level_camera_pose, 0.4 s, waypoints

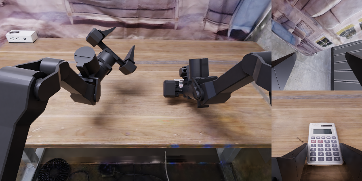R 204 472 581, -2 58 82, 100 1 2, 52. L -37 285 615, 49 -35 80, -73 -66 16, 86. Camera 495, 2 65 76, 100 -3 0
R551618395498558582600501502052 L491571404549465580427434516086

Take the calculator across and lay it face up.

R551620395498558582600500503042
